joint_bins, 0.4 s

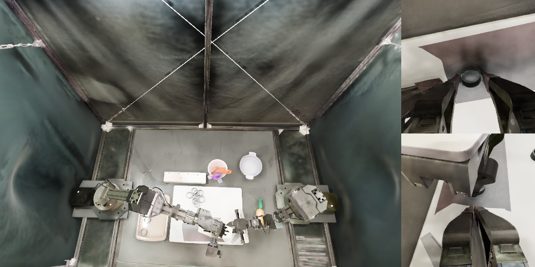R joints 29 19 62 24 -52 -4, -132 -102 17, -13 86 -48, 99 15 0, 0. L joints -16 46 -30 1 75 82, -135 -53 21, 1 2 -100, 15 99 2, 31. Camera -219 15 1234, 45 1 -89, 2 -100 0

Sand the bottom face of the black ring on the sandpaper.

128 127 128 128 129 128 0 128 129 127 128 128 128 55
